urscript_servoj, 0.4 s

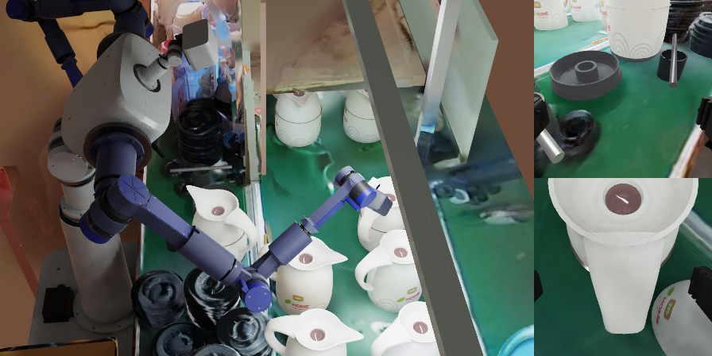R joints 5 73 61 -82 48 86 -16, 664 -167 230, 39 42 -82, 73 -69 0, 81. L joints 112 66 -44 -120 -11 -17 46, 29 146 126, 64 -70 -31, -74 -67 0, 81. Camera 271 -1568 1774, 5 70 -71, 100 -7 0
servoj([0.0955, 1.2700, 1.0707, -1.4341, 0.8375, 1.4976, -0.2746]) # right
rq_move(3) # right
servoj([1.9634, 1.1583, -0.7766, -2.0953, -0.2002, -0.2925, 0.8051]) # left
rq_move(3) # left

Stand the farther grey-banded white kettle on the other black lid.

servoj([0.1054, 1.2825, 1.0645, -1.3998, 0.8260, 1.5030, -0.2837]) # right
rq_move(0) # right
rq_move(1) # left
